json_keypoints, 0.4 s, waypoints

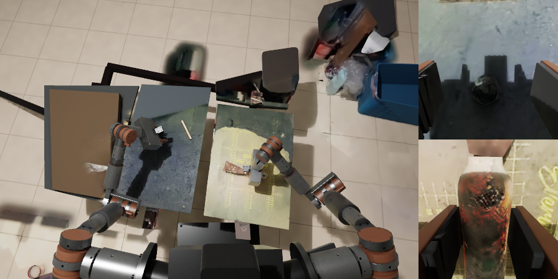R 352 -162 45, -1 -1 -100, 99 -17 0, 29. L 533 272 75, 21 -48 -85, -92 -40 0, 56. Camera 79 33 1346, 32 1 -95, -1 -100 -1
{"right": {"points": [352.6, -160.5, 165.2, 327.6, -157.9, 45.3, 376.2, -166.1, 45.1]}, "left": {"points": [508.3, 329.9, 177.0, 498.4, 256.8, 74.9, 568.6, 287.0, 75.0]}}

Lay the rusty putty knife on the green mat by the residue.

{"right": {"points": [495.4, -176.1, 174.9, 492.7, -175.4, 54.5, 512.0, -180.5, 55.7]}, "left": {"points": [508.2, 329.8, 176.7, 498.3, 256.8, 74.6, 568.4, 287.0, 74.8]}}
